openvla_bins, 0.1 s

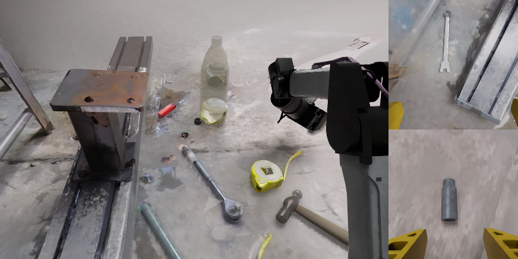R 342 -35 779, 69 24 69, 53 49 -70, 50. L -316 157 196, -25 41 88, 85 -35 40, 94. Camera 559, 0 -76 -65

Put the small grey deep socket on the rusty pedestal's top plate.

137 126 134 129 127 129 136 128 128 128 128 128 128 255
